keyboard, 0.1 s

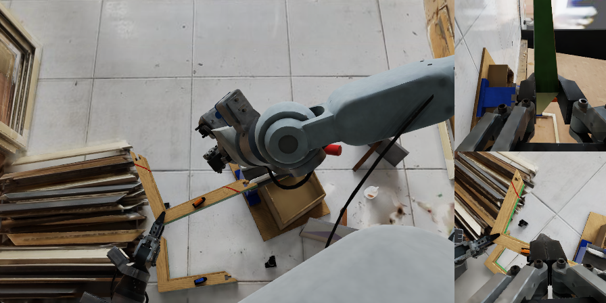R -43 853 325, -44 87 21, 67 15 73, 0. L -148 1025 242, 35 0 94, 0 -100 0, 20. Camera 1190, 0 93 37, 100 0 0

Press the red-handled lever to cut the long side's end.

R> d7 r7 w2 i1 q1 j1 L> d2 f2 w4 x20
